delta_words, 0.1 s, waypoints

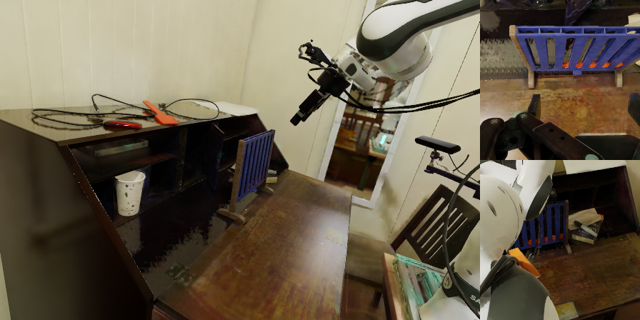R 183 107 724, -44 87 24, 46 -1 89, 88. Camera 430, 5 33 94, 99 -16 0

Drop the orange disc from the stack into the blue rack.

R right 3 down 2 near 1 tipaway 0
